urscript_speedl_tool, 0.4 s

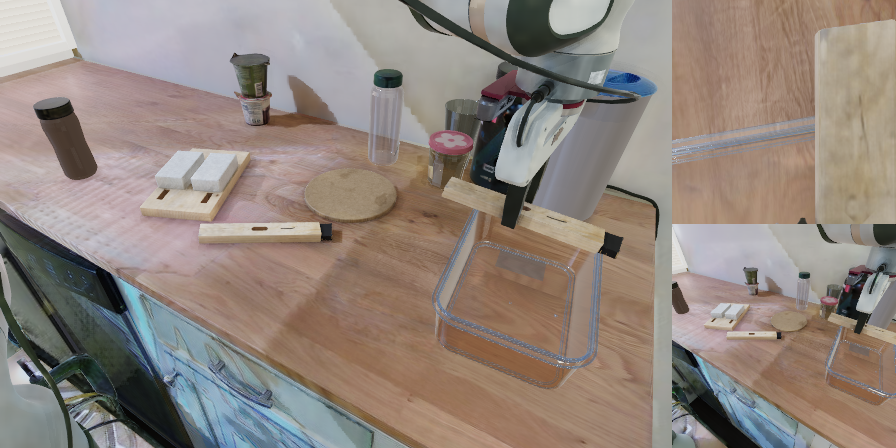R 247 334 460, 1 100 -1, 62 1 78, 35. Camera 468, -1 62 79, 100 1 0

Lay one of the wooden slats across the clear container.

speedl(in_tool([-0.059, 0.027, 0.014, 0.00, 0.02, -0.37]), a=5)
rq_move(191)
